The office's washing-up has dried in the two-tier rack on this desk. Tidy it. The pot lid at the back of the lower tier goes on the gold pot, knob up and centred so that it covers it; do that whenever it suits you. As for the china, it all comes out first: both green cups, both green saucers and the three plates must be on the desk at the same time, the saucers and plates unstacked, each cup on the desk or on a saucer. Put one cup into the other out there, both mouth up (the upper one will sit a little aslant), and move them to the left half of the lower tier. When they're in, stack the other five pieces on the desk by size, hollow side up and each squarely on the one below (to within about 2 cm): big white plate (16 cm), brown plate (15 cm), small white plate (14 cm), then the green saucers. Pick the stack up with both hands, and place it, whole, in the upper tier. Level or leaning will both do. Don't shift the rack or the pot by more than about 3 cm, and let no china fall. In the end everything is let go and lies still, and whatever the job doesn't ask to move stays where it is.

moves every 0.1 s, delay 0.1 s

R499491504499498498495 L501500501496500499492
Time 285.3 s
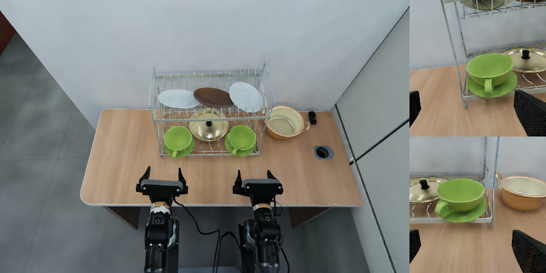C560 R548697335500534594600501500100 L469693336499525597599512498099

R498482508497497495495 L502500503492501499492
R493461521494494493483 L504501509482502498476
R488444532491491491485 L506500514474503497479
R482437542490490492479 L509503522468504496468
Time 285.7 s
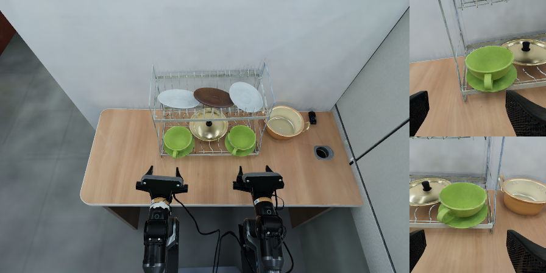C560 R547693338498538593600499502088 L469694336499534594599512497082

R480438547489492493485 L511506527465505496476
R480442551490496495479 L512511531465506496478
R482444553492499495485 L512515533467506496488
R482448556494502496479 L510515527474505496494
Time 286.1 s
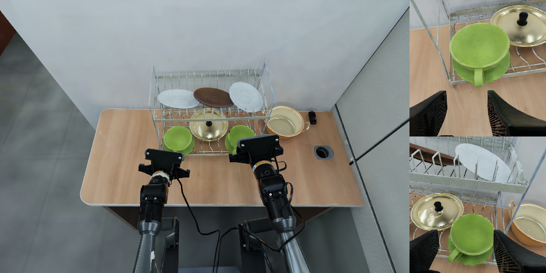C560 R540671353492548587599493513060 L472695344504567574599506489044

R482452559494504497485 L507513520481504497500
R480465564493507497483 L505509510490502498500
R478477567491508496489 L503505504495501499500
R477496569490509495493 L502502501
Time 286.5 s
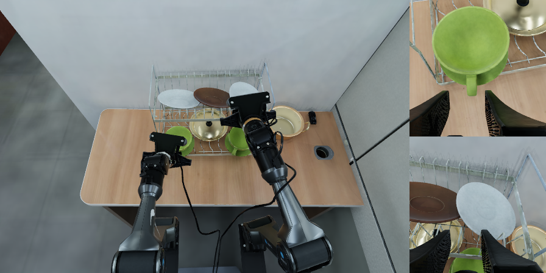C560 R533653376497556583599490510032 L474699351509584554599500483038

R479507568489510494500 L502501501
R485513553491508495500 L502501501
R491513539494506496500 L502500502
R497507520497504497500 L501500501
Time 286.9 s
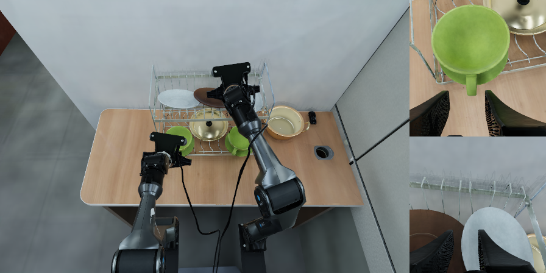C560 R526656397507565576599486502028 L474700351509584554599500483038

R499501509499502498500
R500498503
R500497502
R500498502
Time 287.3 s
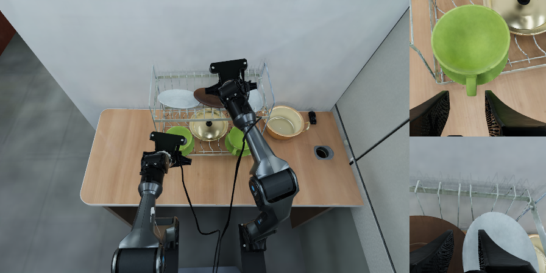C560 R526657400510566574599485500028 L474700352509584553599499484038

hold
hold
hold
hold
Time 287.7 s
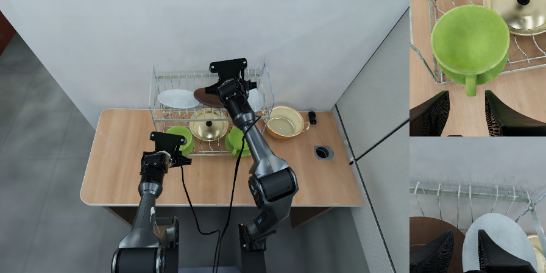C560 R526657401510566574599484500028 L474700352510584553599499484038

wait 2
R501506502502501500500 L501504504
R503512504503501500500 L502508508
R505521507504501500500 L504515514
R506524509505501500500 L504520519501498500500
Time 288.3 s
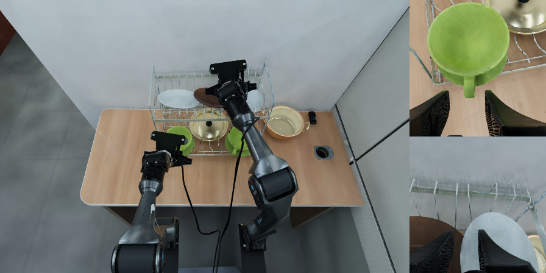C560 R526660402512566574598483499028 L475701353510585552599499483038

R506519509505501501500 L503521517
R507512509504501501500 L501519514
R506505506502500501480 L499513508501500501476
R504503504501500501480 L499507505502500501476
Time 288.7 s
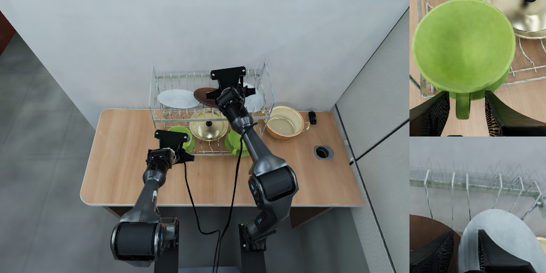C560 R528666404513563577598482498022 L476708358510585551599498485032

R503503502500500501484 L499502503502500501474
R501503501500500501487 L499500502502500500484
R501503501500500501487 L499500502502501500485
R502503502500500501487 L499500502502500501485
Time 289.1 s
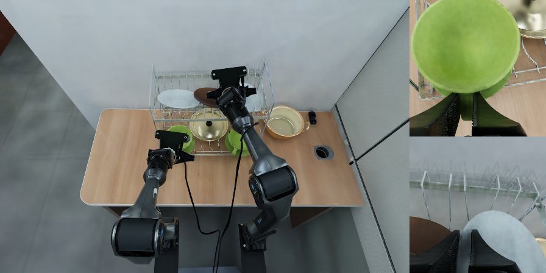C560 R528665404513562577598482498014 L476709358510585552599498485015

R501503502 L499500501501500501486
R502501502500501498490 L499499501
R502499502500501496490 L499497501
R502493501499503490490 L499489500
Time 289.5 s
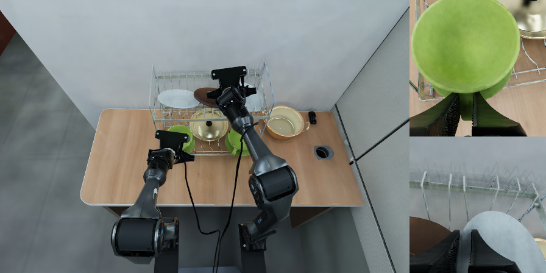C560 R528665404514562577598481497013 L476709359510585552599498485015

R501489502498505485490 L499481500
R502485502498506482489 L499477501
R502483502499506481491 L499473503
R502483501500504485492 L499477505504499500490
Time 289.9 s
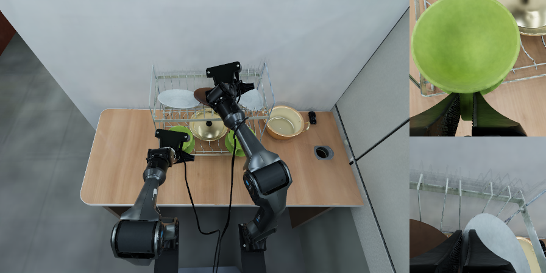C560 R529662404529561574593465493008 L476707357510587549599498484015

R502483500501503488493 L499482505504499499490
R503487499501502493493 L499487504504499500490
R504490499501501496493 L499488504504499500490
R503492500 L499488505504499500490
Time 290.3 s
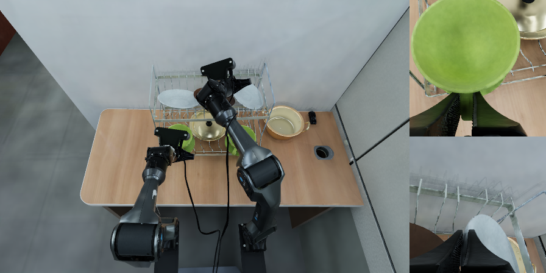C560 R528659405538558572589455490007 L476705357510586549599498484015

R503493500 L500488505504500500490
R503493500 L500490504503500500490
R503493500 L500494503
R502494500 L500497501
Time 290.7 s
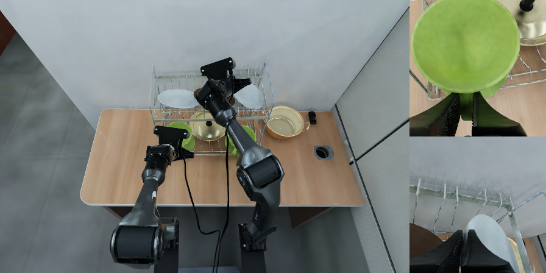C560 R529659405538558572588454490007 L476702358510585552599498484015

R502495500
R502496500
R501497499
R500497499
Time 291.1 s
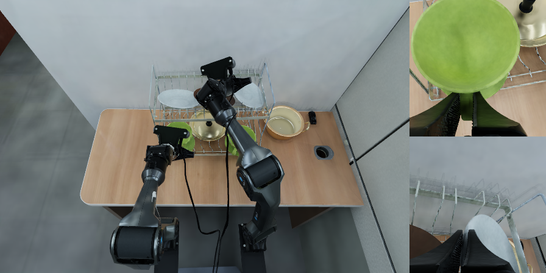C560 R529658405539557572588453490007 L476702359510585552599498484015

R500498499
R501498499
hold
hold
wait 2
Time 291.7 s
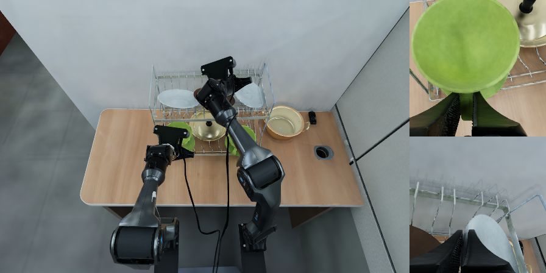C560 R529657405538557573588453490007 L476702359510585552599498485015

hold
L496498491499503502490
L493496483498506505490
L482493464495509508490
L472492448493510509490
L459494446492504507490
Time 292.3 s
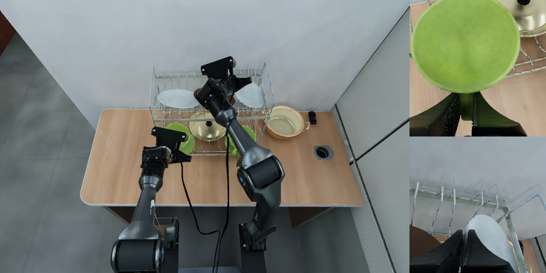C560 R529657405538557573588453490007 L472698352507586551598504479015

L452498451492499504490
L444503471493494497490
L440506489494493493490
L437512508499492487490
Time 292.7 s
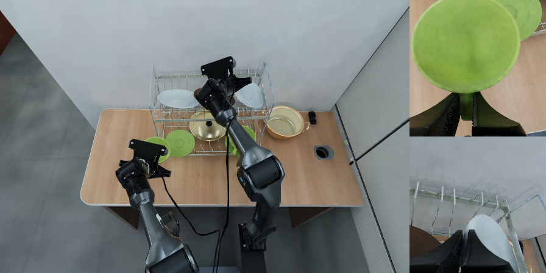C560 R529657405538557573588453490007 L456696338501589545598508481015

L436521519502491482490
L438528526507490481490
L439531531510490482490
L439531536511493490490
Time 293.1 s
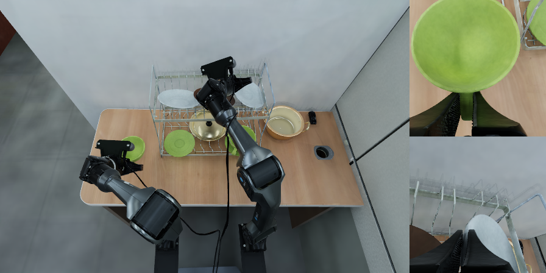C560 R529658405538557573588453490007 L431703344512588545599490494015

L440530538510497498490
L447531535507502506490
L453531532504506511490
L471531521502506508490
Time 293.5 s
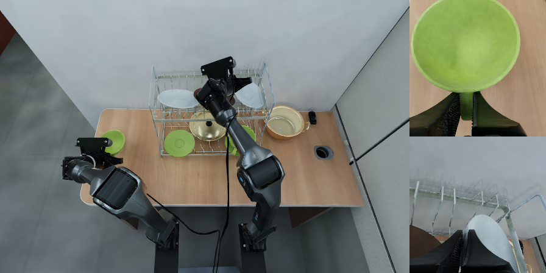C560 R529658405538557573588453490007 L410714355508584553600493496015

L487531514501505504490
L500524507
L505517504
L508510502501501497505
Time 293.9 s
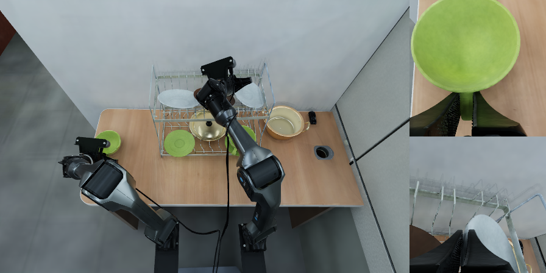C560 R529658405538557573588453490007 L402722359504585553600501491015

L510507501501500496500
L511507500501500495516
L511506500501500495516
L511506500500501495510
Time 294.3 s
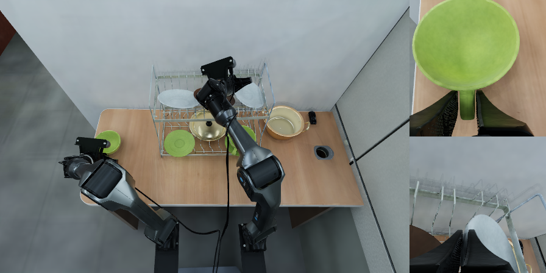C560 R529658405538557573588453490007 L402723360502584554600503492021

L511507499499501495500
L510507498499501496500
L509506498499501496500
L507505499500501497500
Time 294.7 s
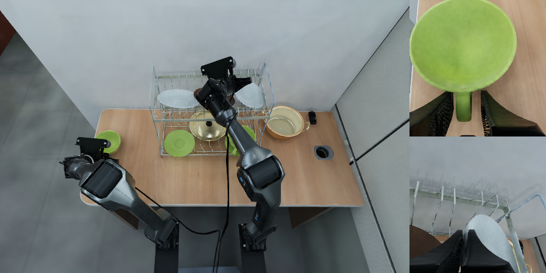C560 R529658405538557573588453490007 L403723360504584554600501492030

L503503500500500498509
L501502500500500499509
L500501499500500500505
hold
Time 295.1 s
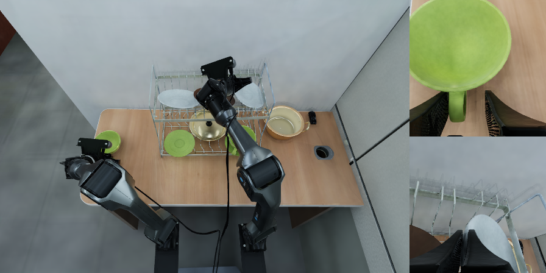C560 R529658405538557573588453490007 L404724360506584554600499491038

hold
hold
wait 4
R499494499500497500493
R499489498500494500493
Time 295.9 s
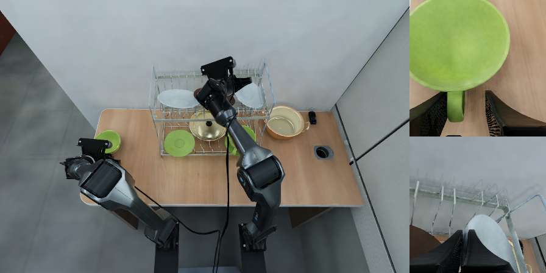C560 R529657404538557573588453490007 L404724360506584554600499491039

R496476494500486500493
R495467491500480500493
R490460484502475496494
R485458478505472492494
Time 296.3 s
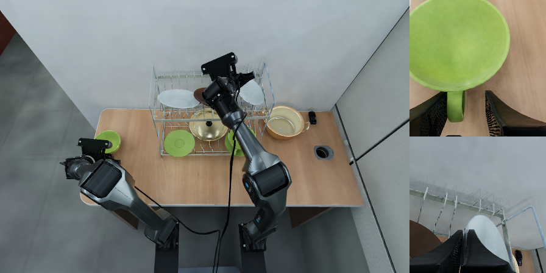C560 R528652403530557576588453501007 L404724360506584554600499491039

R495463474511474487494
R507470472515477483494
R534479479517487483494
R556484487517495484494
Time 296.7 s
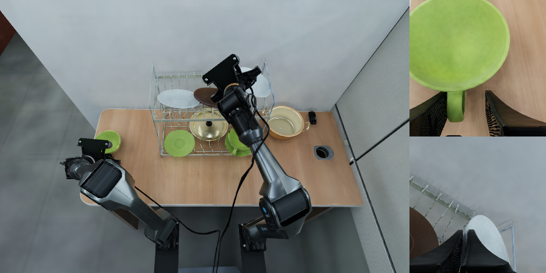C560 R528638392511545589577440521007 L404724360506584554600499491039

R572491490516502484494
R579493488515506482494
R577500483512507482494
R578509479509509482494
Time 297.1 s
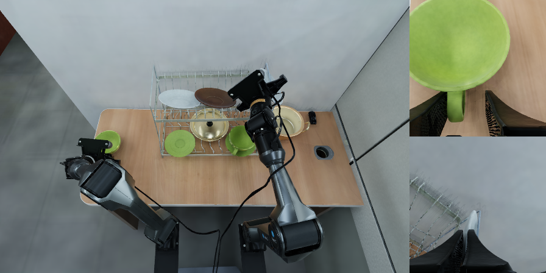C560 R549639388516529594569429510006 L404724360506584554600499491039

R576519473506509483495
R573525469503510486495
R563532466502510493495
R554538465501509499495
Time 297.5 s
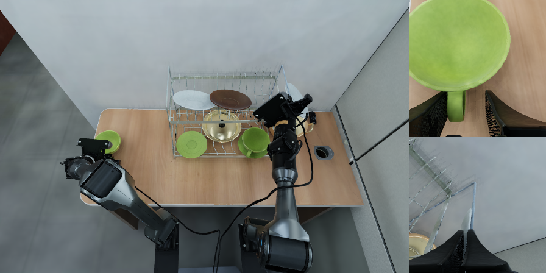C560 R571648380527521594556417502006 L404724360506584554600499491039

R556556463498513506495
R561574460494517510495
R568592461488520517495
R500500500500500500495
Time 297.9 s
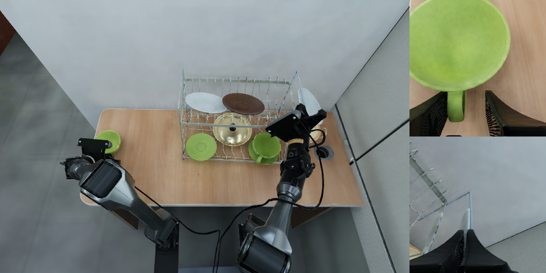C560 R579648371526507596551414493005 L404724360506584554600499491039

R500500500500500500496
R504509503496503502496
R504503502
R503501502
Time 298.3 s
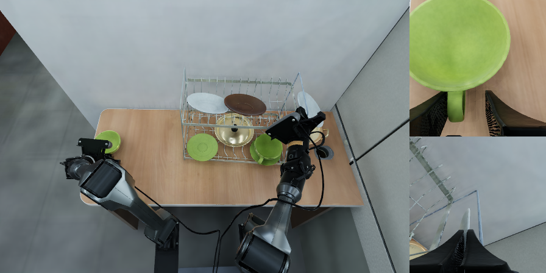C560 R579651371526509596549413495005 L404724360506584554600499491039

R504501502500501503496
R504501502501501503496
R503501502501501504496
R503500502
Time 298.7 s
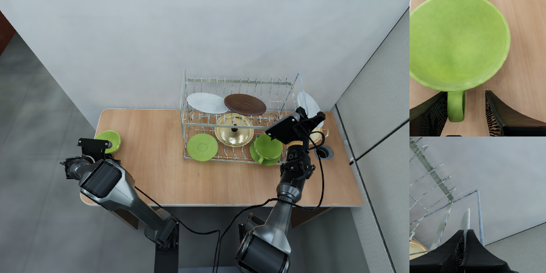C560 R579651371526509596549413495005 L404724360506584554600499491039

R503500502
R503500502
R503500501
R503499500
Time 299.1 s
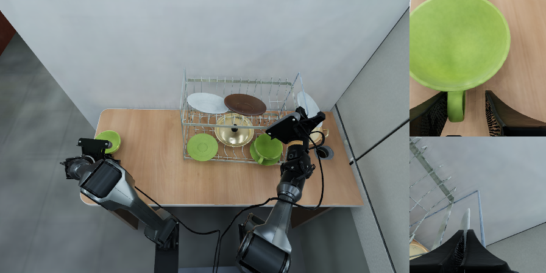C560 R579651371526510596551414495005 L404724360506584554600499491039

R503499500
R503499500
R502500499
hold
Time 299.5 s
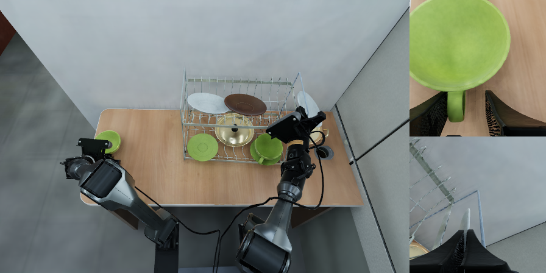C560 R580651372526509596552415494005 L404724360506584554600499491039

hold
R501500500
hold
R499500502499500499496
R498500504
R496500507499499499496
R494499509499498499496
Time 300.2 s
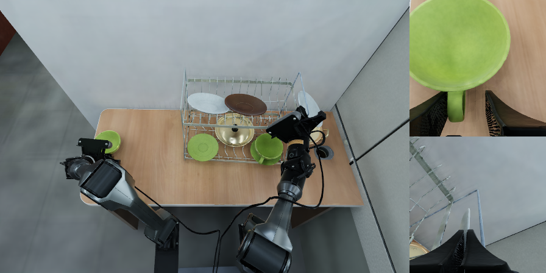C560 R580651372527510596551414494005 L404724360506584554600499491039

R493500508499497499496
R492498507
R490497508499497501496
R489497509
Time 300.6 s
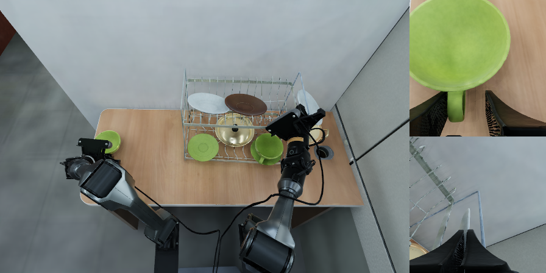C560 R580651374527511596551414496005 L404724360506584554600499491039

R489497507
R488496506
R487494507500497500496
R485492507501497500496
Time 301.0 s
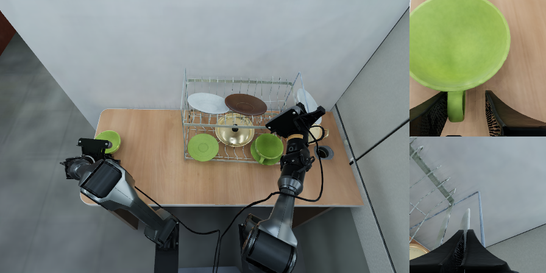C560 R580651375527513595553415496005 L404724360506584554600499491039

R484491507501496500496
R484491507501496500496
R483492506501496500496
R483491506501496499496
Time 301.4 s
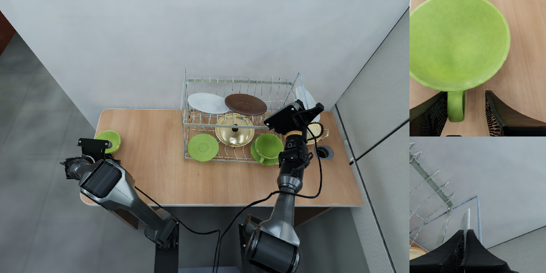C560 R578649377527513595553416496005 L404724360506584554600499491039

R483491505501497499496
R485491505501497499496
R484492504501496499496
R484491504501496499496
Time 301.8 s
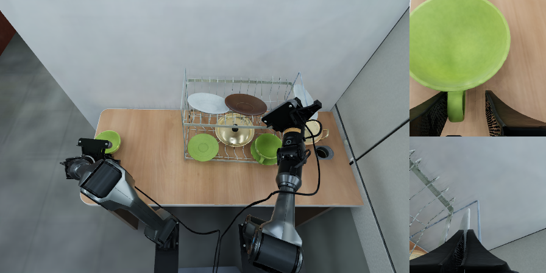C560 R576648378528514595554416497005 L404724360506584554600499491039

R483490504501496499496
R482489503501496499496
R484489503501496499496
R483489502501496499496
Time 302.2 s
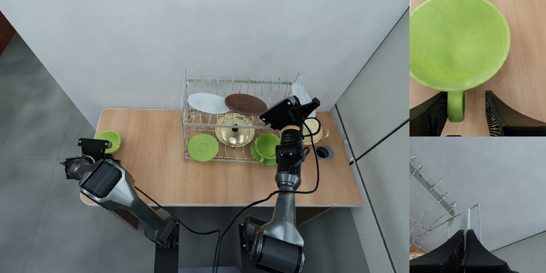C560 R574647378527516595556417498005 L404724360506584554600499491039

R483488502501496499496
R482488502501496499496
R482487501501496498496
R483488501502496499496
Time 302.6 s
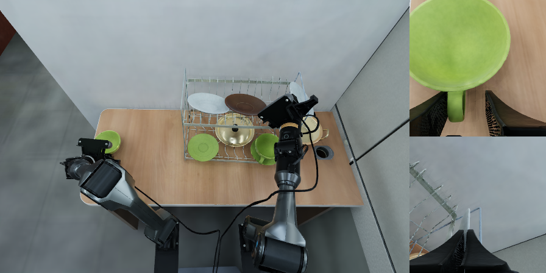C560 R572645379526518595556417500005 L404724360506584554600499491039

R484487500502496499496
R483487500502495498496
R482486500501495498496
R482485499501495498496
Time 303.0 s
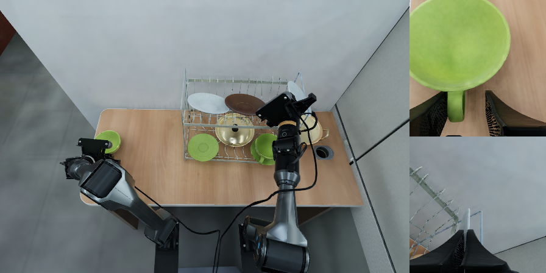C560 R570644379526520595557418502005 L404724360506584554600499491039

R484486499501495498496
R484486499501495498496
R483486499501494498496
R482485499501494498496
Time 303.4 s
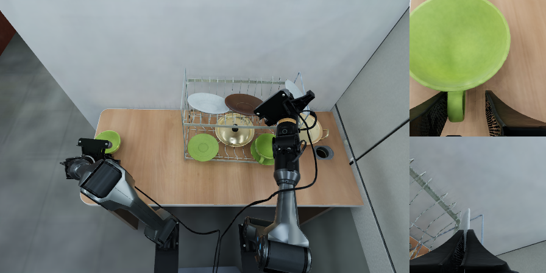C560 R568643380524522594557418505005 L404724360506584554600499491039

R482485498501494498496
R484486498502495498496
R485486498502495498496
R484485498501494498496
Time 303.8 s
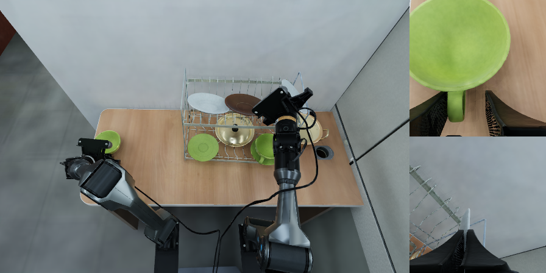C560 R566641380522525594558419508005 L404724360506584554600499491039

R483484498501494498496
R482484498501494498496
R485487499502495499496
R485487499501494498496
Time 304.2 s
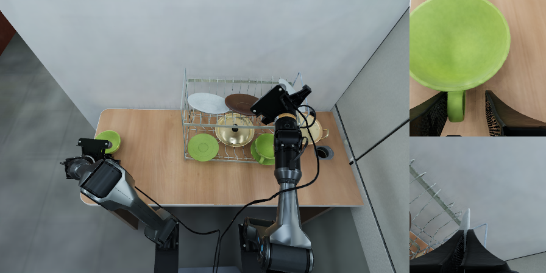C560 R563639379519528594558419512005 L404724360506584554600499491039

R484488499500493498496
R483488499499493498496
R484490500499493498496
R484493501498493498496
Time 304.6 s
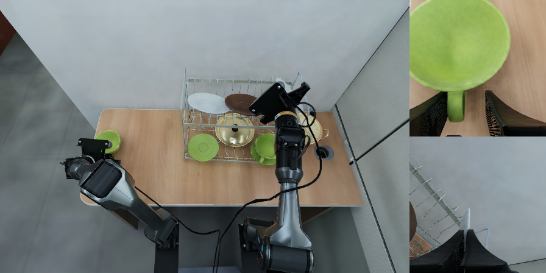C560 R561637379514530594557420517005 L404724360506584554600499491039

R484495501497492498496
R484497501496492498496
R487496501498494498496
R489498501498494499496
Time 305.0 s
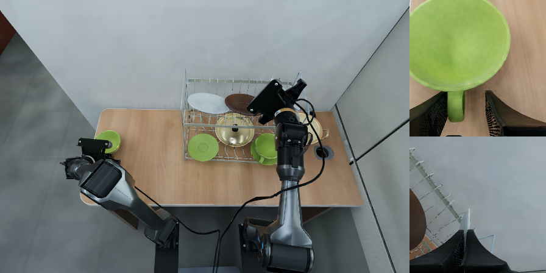C560 R557637379508536593556421526005 L404724360506584554600499491039

R490501501498494499496
R489502501497494498496
R491501501498495498496
R493501502499496499496
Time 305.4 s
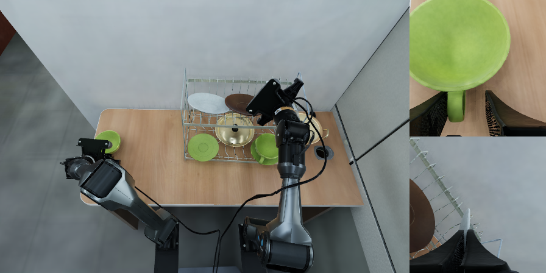C560 R555639378503541591554423533005 L404724360506584554600499491039

R494502502499496499496
R495504502498497498496
R495503502498497498496
R496503502499497498496
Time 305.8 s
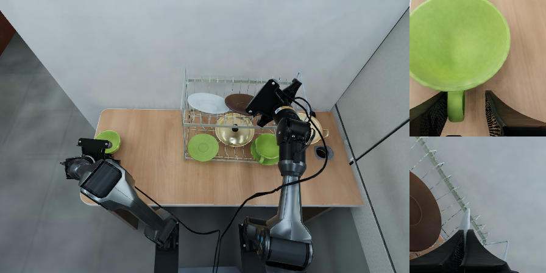C560 R554641379501544590554424537005 L404724360506584554600499491039

R498504502499497498496
R498504503499497498496
R498505503499498498496
R498505503499498497496
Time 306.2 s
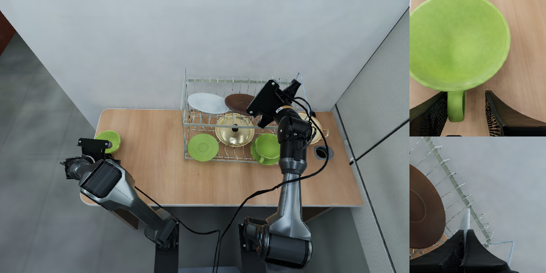C560 R554643379500548588553426541005 L404724360506584554600499491039

R499505504499498497496
R500506504499498496496
R500504503500498496496
R499502503500499497496
